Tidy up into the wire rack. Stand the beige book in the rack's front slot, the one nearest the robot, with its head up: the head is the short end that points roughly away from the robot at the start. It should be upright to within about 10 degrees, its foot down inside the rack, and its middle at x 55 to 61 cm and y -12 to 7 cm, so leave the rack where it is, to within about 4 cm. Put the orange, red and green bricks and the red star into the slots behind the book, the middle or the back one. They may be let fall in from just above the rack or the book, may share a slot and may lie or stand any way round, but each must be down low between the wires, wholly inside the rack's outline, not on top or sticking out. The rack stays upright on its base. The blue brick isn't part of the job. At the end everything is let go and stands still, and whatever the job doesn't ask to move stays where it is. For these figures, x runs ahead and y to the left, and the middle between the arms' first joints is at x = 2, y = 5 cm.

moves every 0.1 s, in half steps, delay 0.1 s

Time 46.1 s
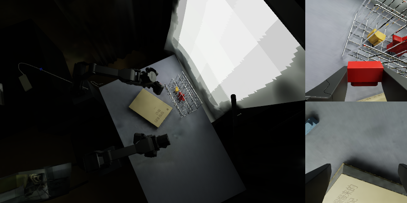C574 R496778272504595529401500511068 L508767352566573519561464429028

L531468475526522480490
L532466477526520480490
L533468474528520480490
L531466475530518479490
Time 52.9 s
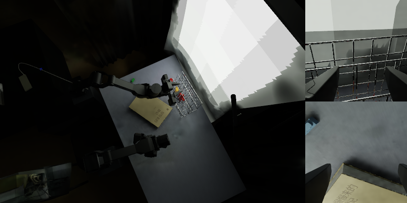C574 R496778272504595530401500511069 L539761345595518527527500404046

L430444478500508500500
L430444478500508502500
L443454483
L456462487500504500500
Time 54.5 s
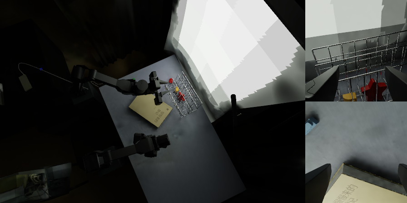C574 R496778272504595530401500511069 L521751343594528521519509402046

L481558543520506539500
L471564547520508545500
L461566547519512549500
L450566552517512550500
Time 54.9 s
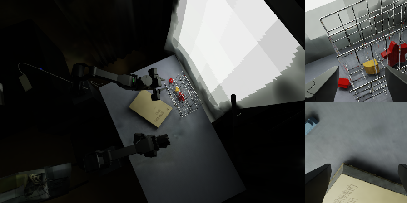C574 R496778272504595530401500511069 L516762352583551522510527404046

L439564552515514552500
L431558550511514553500
L424554545507516554500
L417548540503518553500
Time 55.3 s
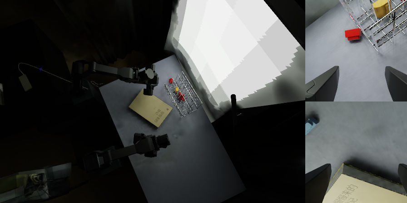C574 R496778272504595530401500511069 L503774362562576521488535407046

L412540537501518551500
L408532530496516550500
L409524524494514546500
L412514519490514541500
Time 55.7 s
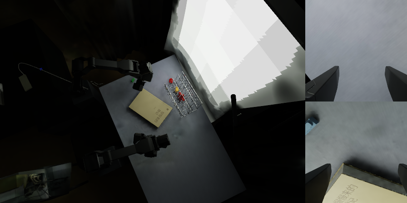C574 R496778272504595530401500511069 L485781369534593514467526409046

L417508516488514537500
L428502509488512531500
L437500503489510527500
L449496503490506521500
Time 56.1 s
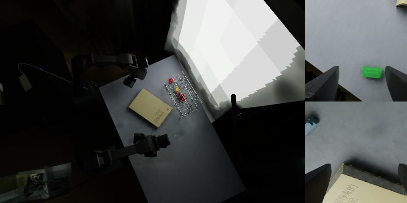C574 R496778272504595530401500511069 L469783372510599504454508411046

L464494502491504514500
L482494500495504507500
L494498501
hold
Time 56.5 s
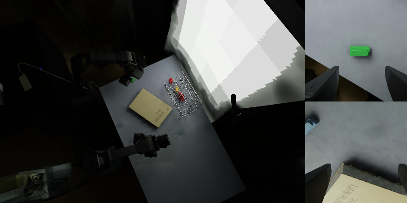C574 R496778272504595530401500511069 L463782372501600499451500413046

hold
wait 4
L502508500
L500520500
L498526502
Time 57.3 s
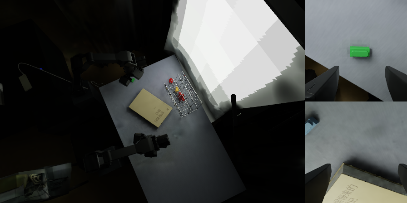C574 R496778272504595530401500511069 L463783372502600499451500413046

L498526500
L498518500
L500516502
L500516500
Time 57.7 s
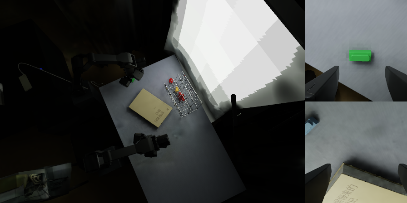C574 R496778272504595530401500511069 L463787372502600499451500413046

L498518500
L498516500500502502500
L500514500
L500514500
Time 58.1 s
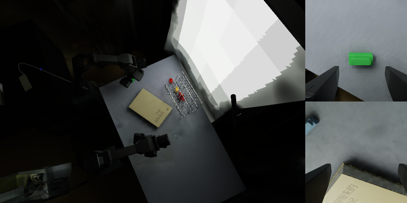C574 R496778272504595530401500511069 L463790372501600499451500413046

L500514500
L500512500
L500512500
L500510500
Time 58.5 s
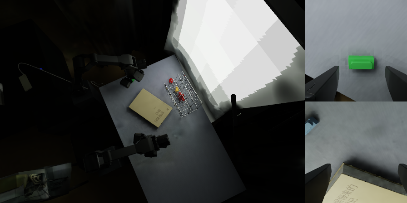C574 R496778272504595530401500511069 L463792372501600499450500413046

L498510498
L498510498
L500508500
L500508500
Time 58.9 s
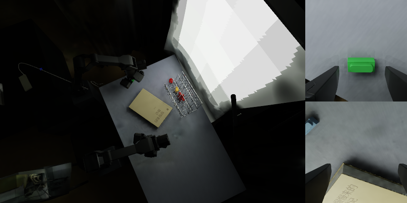C574 R496778272504595530401500511069 L462794372501600499450500413046

L500508500
L500510500
L500512500
L500510500
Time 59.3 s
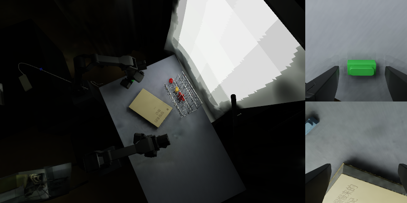C574 R496778272504595530401500511069 L463795372501600499450500413046

L500510500
L500504500
hold
hold
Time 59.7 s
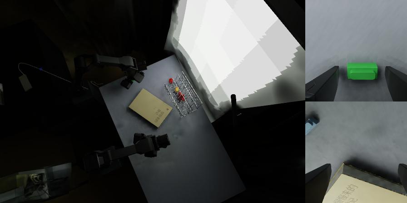C574 R496778272504595530401500511069 L463796372501600499450500413046

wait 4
L498502500500500500460
L498502500500500500460
L500500500500500500469
L502498500500500500478
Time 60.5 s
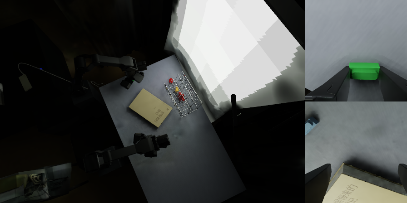C574 R496778272504595530401500511069 L462797372501600499450499413024

L502498502500500498478
L500502500500500500478
L489486496
L477470497
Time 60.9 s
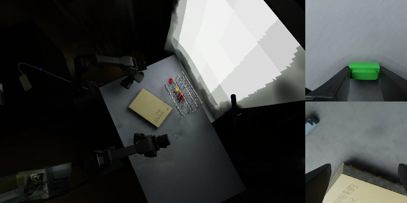C574 R496778272504595530401500511069 L462796372501600499450500413023

L466448493
L455436489
L448428488
L446426487
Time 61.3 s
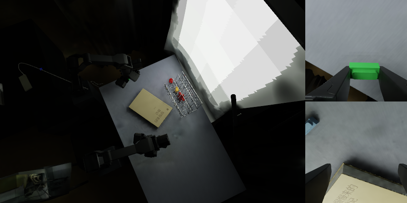C574 R496778272504595530401500511069 L455785371501600499450500413023

L447428489
L448428488
L459442492
L470454492
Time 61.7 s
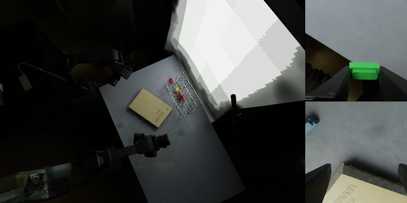C574 R496778272504595530401500511069 L445771368501600499451500413023

L485476497
L496492499
hold
hold
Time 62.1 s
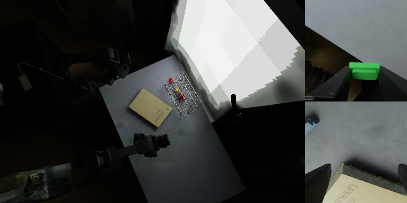C574 R496778272504595530401500511069 L442767368501600499451500413023

L504502501
L517504503503498495490
L536506505506496489490
L556510504507494484490
L571512505510492479490
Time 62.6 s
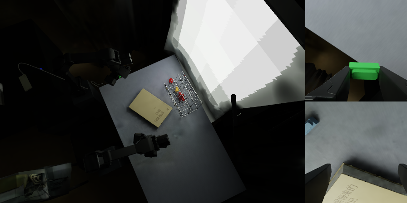C574 R496778272504595530401500511069 L447768368506600501452504412023

L586512502511490475490
L598510498512488469490
L609506495511486465490
L617502491508484461490
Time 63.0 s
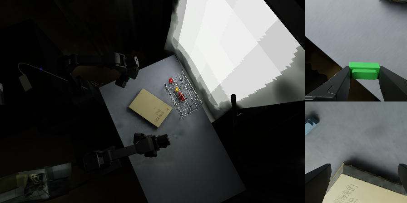C574 R496778272504595530401500511069 L464771368523597510460519410023

L621500482505484458490
L621496474503484454490
L622490468500482453490
L619484462498482451490
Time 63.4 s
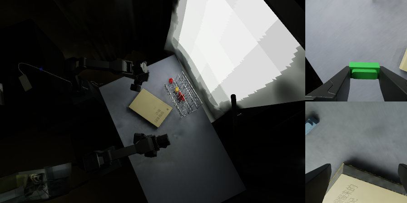C574 R496778272504595530401500511069 L488771364549586518478532408023

L613478455493484450490
L604474449489484449490
L593472445485486450490
L582472444484486452490
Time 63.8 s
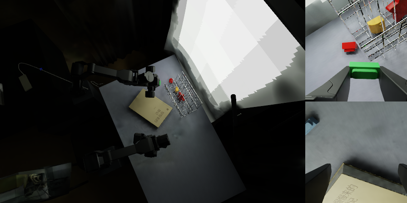C574 R496778272504595530401500511069 L510768355572566522500531405023

L570470444482488455490
L558470445481490457490
L548470449480492461490
L539474453481494467490
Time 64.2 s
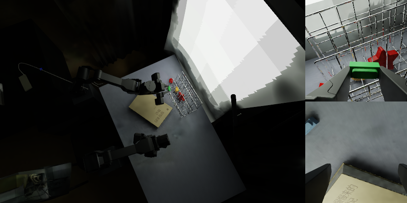C574 R496778272504595530401500511069 L523763344587543521515517403023

L529476461484496471490
L520482467487496476490
L513486475488498482490
L507492486492500491490
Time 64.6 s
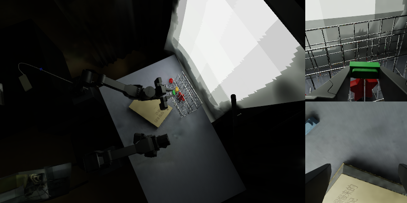C574 R496778272504595530401500511069 L529760336593529521521503402023

L505496495
hold
hold
hold
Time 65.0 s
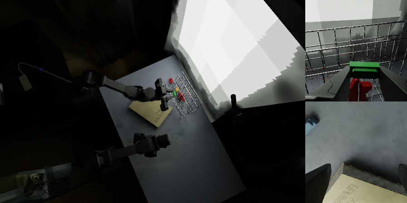C574 R496778272504595530401500511069 L530759335594527520521500402023

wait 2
L509502504502498498490
L518504506501496496490
L521504512501496494490
L521504512501496494490
L521504512501498494490
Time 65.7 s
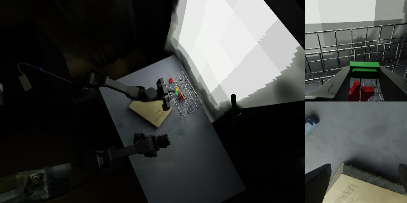C574 R496778272504595530401500511069 L533760336594524522523500403023

L521504512501498496490
L513502505
L511500506502498498490
L514500507501498496490
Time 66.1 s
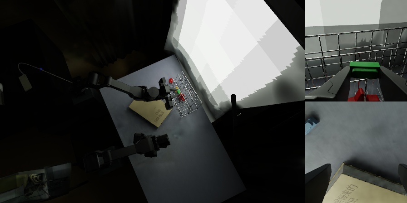C574 R496778272504595530401500511069 L537761339595521524524500403023

L514504509
L512504510500498498490
L512502508502498498490
L511504506
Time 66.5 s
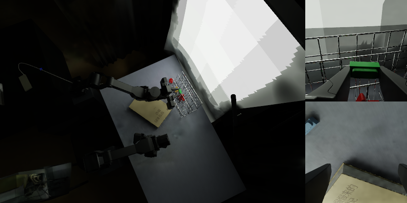C574 R496778272504595530401500511069 L539762340595520525525500403023

L509500506500498498490
L509502506
L509506504
L508502507
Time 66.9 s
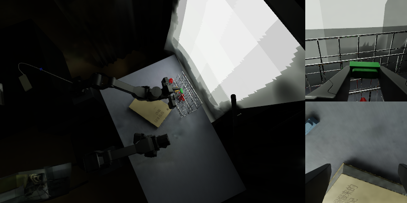C574 R496778272504595530401500511069 L541763341595519526526500403023

L507500505
L509504504
L507502503
L505504503
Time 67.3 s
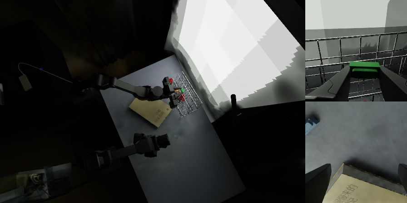C574 R496778272504595530401500511069 L543763342595519526526500404023

L506500507
L508502507
L509504504
L509502504
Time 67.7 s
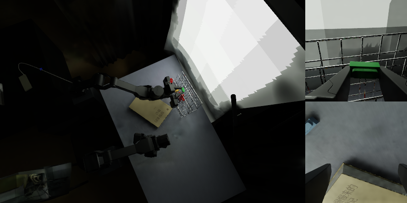C574 R496778272504595530401500511069 L544763343595519526527500404023

L507504505
hold
hold
hold
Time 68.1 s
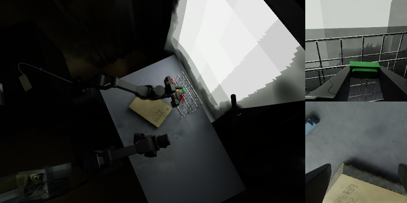C574 R496778272504595530401500511069 L545764343595519526527500404023

hold
L498500500502500498520
L500500500502500498520
L500500500500500500519
hold
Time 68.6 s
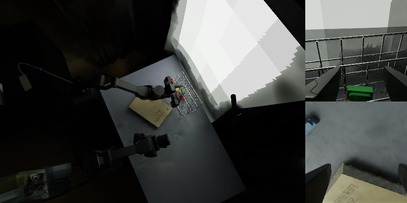C574 R496778272504595530401500511069 L545764343595518526526500404043

hold
hold
hold
hold
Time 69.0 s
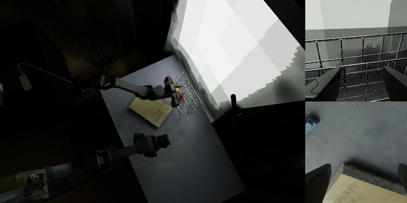C574 R496778272504595530401500511069 L545764343595518526526500404041

L483488497500500500507
L468474493500502500507
L446454485500504500515
L433444482500506500510
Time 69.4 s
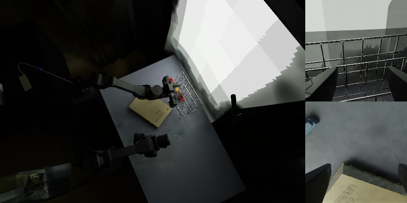C574 R496778272504595530401500511069 L541760342595518525525500403051

L426438479500508500517
L424438479500508500509
L424440477500508500517
L426440479500506500509
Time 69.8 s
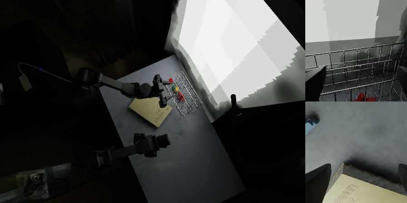C574 R496778272504595530401500511069 L526748338596518520521500402073

L439452482500506500513
L452462488500504500505
L476482495
L493494497
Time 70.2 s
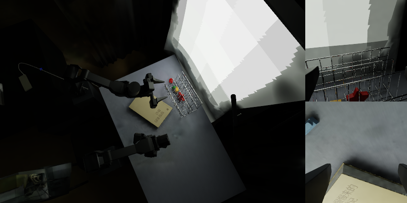C574 R496778272504595530401500511069 L515738334597518517517500401086

hold
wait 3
L500506510491500504500
L500514518479500507500
L501516522473498506495
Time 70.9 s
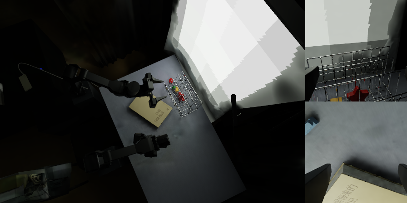C574 R496778272504595530401500511069 L515739335597520517518497402086

L500514520471498506495
L501516522471496506495
L501514522471494506500
L501514522471494506500
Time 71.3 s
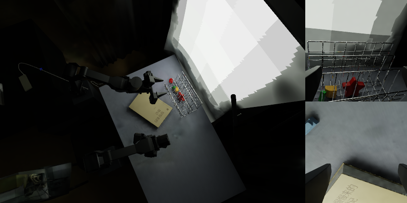C574 R496778272504595530401500511069 L515742340595528514521478405079

L501516522469496509500
L501514522469494509495
L501516522471494508495
L501518522469492509495
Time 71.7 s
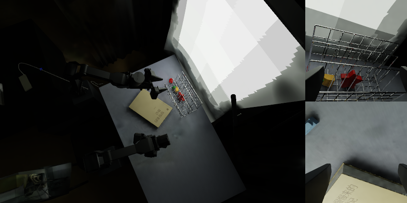C574 R496778272504595530401500511069 L515745344593536512527460412072

L499516523469492509500
L501516522469490509500
L501516522469490509500
L501516524469490509495
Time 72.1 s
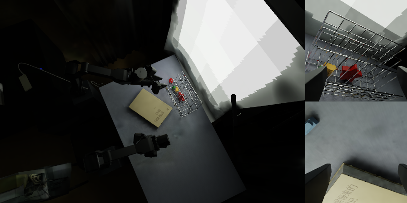C574 R496778272504595530401500511069 L515748349589544510535444425070

L501516524469488509494
L501518522469488509495
L499518525469488509500
L498516521467488509500
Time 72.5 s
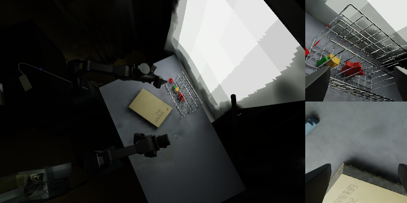C574 R496778272504595530401500511069 L515752353586551507545432442062

L501512522467486509500
L501514522469486509495
L501518522470486511495
L500518520468486511495
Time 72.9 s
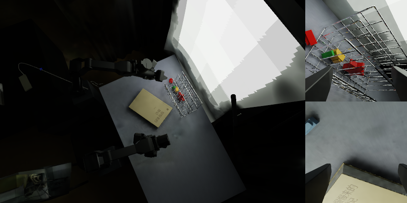C574 R496778272504595530401500511069 L515755358582558504555425462055

L501518522468484511500
L502518520467484509500
L504520520470484511500
L506518517471484510500
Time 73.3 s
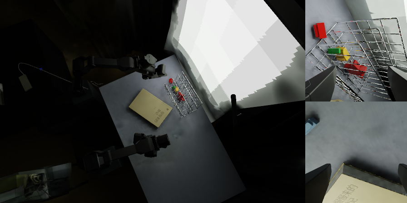C574 R496778272504595530401500511069 L515758363577564500563424486051

L506522517471484510500
L505522515471484510500
L507522515471484510500
L509522514473484510496
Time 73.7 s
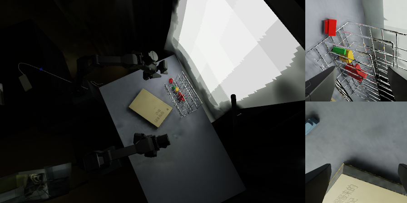C574 R496778272504595530401500511069 L516763366572569496569428509051

L508522510473486508500
L508526510475486509500
L510524510475486509500
L512524508477488509500
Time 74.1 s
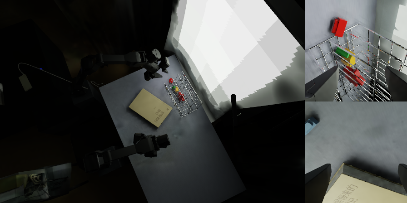C574 R496778272504595530401500511069 L518767369569572491571436528046

L511522506477488509500
L512524508479488509500
L511524506479488509500
L507514503487492505500
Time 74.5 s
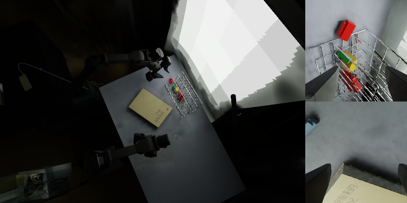C574 R496778272504595530401500511069 L520772370565575486572446544046

L505510503489492504500
L508516507487492507500
L508516507485492507500
L506514507487492505500
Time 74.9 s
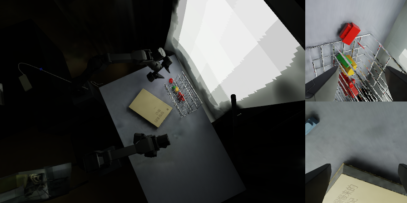C574 R496778272504595530401500511069 L522775371563576483571453553046

L507512503489492504500
L507512503489494504500
L505512503489494504500
L505512503491494504500
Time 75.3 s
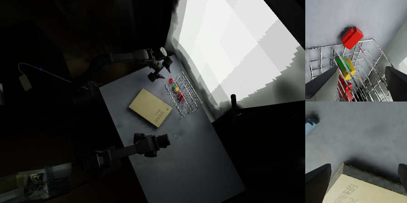C574 R496778272504595530401500511069 L523778372561577480569460560046

L504510501493494504500
L504506501493496504500
L504508501493496504500
L504506501493496504500
